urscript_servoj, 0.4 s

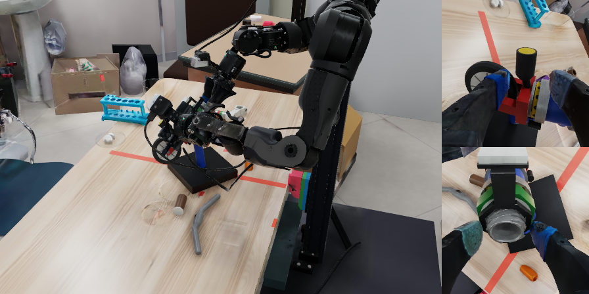R joints 40 33 -56 99 63 -18 -55, 318 11 203, 35 53 -77, 57 -78 -28, 44. L joints -14 -32 21 85 -69 -10 32, 382 102 190, 69 -60 -41, -32 -76 56, 37. Camera -55 1004 776, 27 -79 -55, -95 -32 0
servoj([0.7017, 0.5682, -0.9769, 1.7344, 1.1025, -0.3184, -0.9621]) # right
rq_move(133) # right
servoj([-0.2387, -0.5642, 0.3636, 1.4759, -1.2013, -0.1674, 0.5527]) # left
rq_move(152) # left

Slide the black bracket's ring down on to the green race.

servoj([0.7021, 0.5684, -0.9769, 1.7334, 1.1038, -0.3166, -0.9621]) # right
rq_move(92) # right
rq_move(151) # left
